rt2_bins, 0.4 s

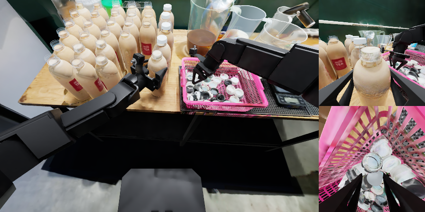R 627 -157 49, -7 31 -95, 68 -68 -27, 49. L 602 27 158, 78 -63 0, -63 -78 -1, 71. Base. Camera 218 23 508, 50 -1 -86, 0 -100 1

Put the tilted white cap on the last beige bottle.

0 130 125 127 129 128 128 190 128 128 128 128 128 128 128 128 128 128
